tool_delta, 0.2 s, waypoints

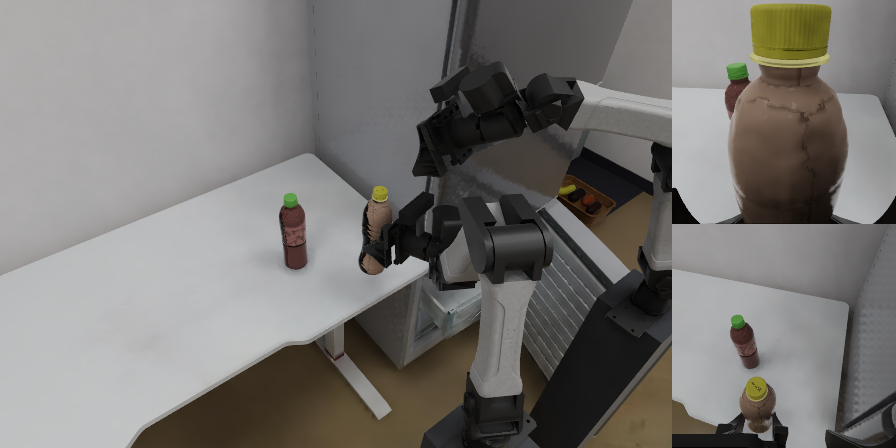R 173 550 754, -66 55 50, 61 1 79, 74. L 83 775 759, -77 18 61, 63 8 77, 52. Camera 913, 0 68 73, 100 1 0

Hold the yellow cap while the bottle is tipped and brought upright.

R495488522496498500500 L526500493500506494460
